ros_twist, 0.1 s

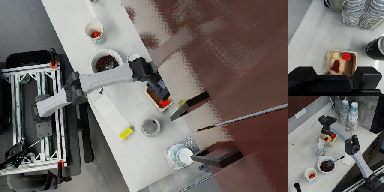R 565 59 102, 48 -29 -83, -74 -64 -21, 45. Camera 444 -199 1246, 3 19 -98, 99 -12 1

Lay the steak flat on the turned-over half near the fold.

twist: {linear: {x: 0.032, y: -0.034, z: -0.085}, angular: {x: -0.17, y: -0.09, z: -0.17}}
gripper: {position: 0.051}
